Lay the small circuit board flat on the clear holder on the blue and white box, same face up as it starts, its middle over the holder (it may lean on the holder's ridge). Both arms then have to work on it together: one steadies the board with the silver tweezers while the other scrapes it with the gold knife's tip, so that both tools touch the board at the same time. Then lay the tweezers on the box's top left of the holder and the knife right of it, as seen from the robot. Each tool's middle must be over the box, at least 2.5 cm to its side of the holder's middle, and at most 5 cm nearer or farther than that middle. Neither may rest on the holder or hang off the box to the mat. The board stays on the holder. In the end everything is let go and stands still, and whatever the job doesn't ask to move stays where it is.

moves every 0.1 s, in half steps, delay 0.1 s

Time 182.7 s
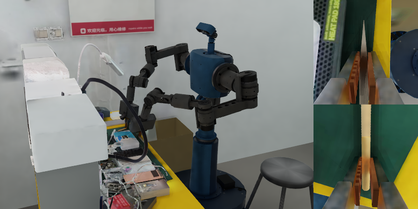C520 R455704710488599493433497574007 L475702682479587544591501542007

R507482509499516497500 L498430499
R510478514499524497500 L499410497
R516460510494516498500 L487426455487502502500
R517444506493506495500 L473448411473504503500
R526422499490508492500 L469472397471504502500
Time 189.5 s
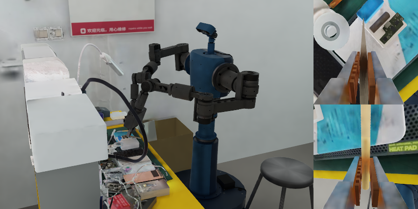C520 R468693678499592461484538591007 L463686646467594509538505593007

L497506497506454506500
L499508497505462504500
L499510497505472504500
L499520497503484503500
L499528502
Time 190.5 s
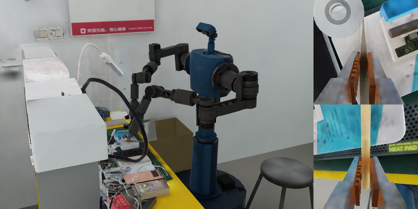C520 R468693678499592461484538591007 L463693646461592501501500600007

hold
R499506497 L500504500
R499510497 L499506502501500503500
R503508499499500502514 L499502502501500503514
R500502500501500503510 L500500500500502500510
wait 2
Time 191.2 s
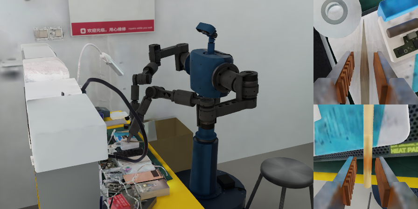C520 R467694678498592461484538591018 L463694646460592501502499600018

hold
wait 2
R502484507 L508484501
R503466514 L515466499
R505448521496502505500 L521446495
R508434526492506510500 L527430491
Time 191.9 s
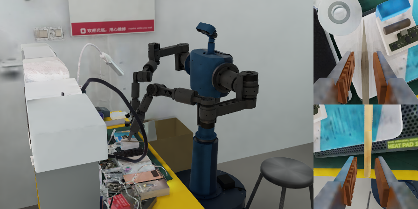C520 R469690680497592461484538591017 L465688646460592502502499600017

R508440526493504508500 L525434490
R510448521493502508500 L521446490
R503460516495504507500 L515460493
R505474510 L510472495
R502482507497502503500 L508482496
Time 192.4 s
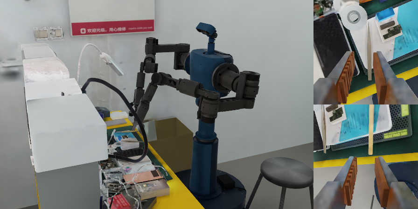C520 R471676685490589456484542589017 L470674644460592501502499600017

R501488504 L505488498
R499494502 L503494499
hold
hold
hold
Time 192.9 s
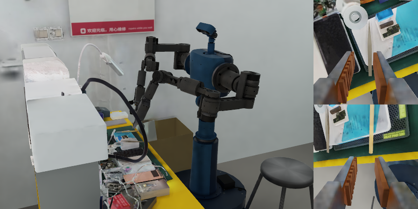C520 R472674686488589455484543589017 L471672644460592501502499600017

hold
hold
hold
hold
hold
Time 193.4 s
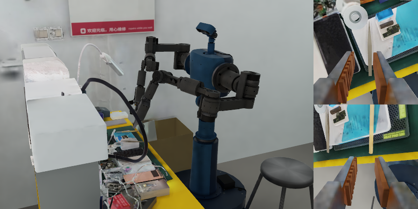C520 R472674686488589455484543589017 L471672644460592501502499600017

hold
hold
hold
hold
hold
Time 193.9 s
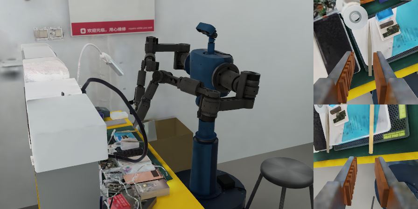C520 R472674686488589455484543589017 L471672644460592501502499600017

done
